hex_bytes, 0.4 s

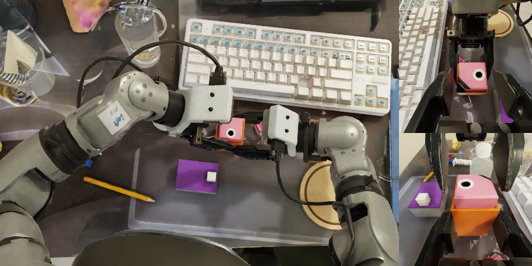R 54 690 160, -95 30 11, 11 0 99, 42. L 47 647 160, 79 61 -9, -10 -1 -99, 51. Camera 729, 0 97 23, 100 0 0

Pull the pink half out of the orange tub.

800800800800800800FFF8037F47FD81180A7EA58A
